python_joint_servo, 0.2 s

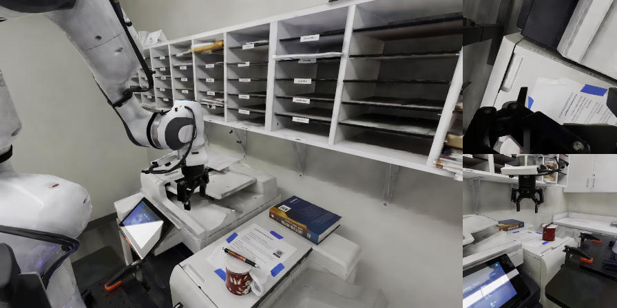R joints 33 -4 -23 -150 -5 147 87, 425 82 201, 0 0 -100, 96 29 0, 87. Camera 11 -460 616, 70 63 -34, 67 -74 -1
arm.servo_j([0.576, -0.076, -0.398, -2.618, -0.087, 2.557, 1.510])
arm.gripper.move(0.087)

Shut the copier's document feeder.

finish()
